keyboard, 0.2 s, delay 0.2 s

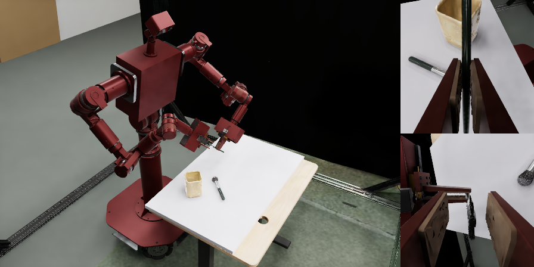R 42 1045 1439, 64 70 31, -54 70 -47, 27. L 91 1101 1483, -53 71 -46, -65 0 76, 5. Base. Camera 1293, 0 56 83, 100 0 0

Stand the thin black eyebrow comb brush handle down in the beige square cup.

R> d3 f4 w4 x11 L> x5
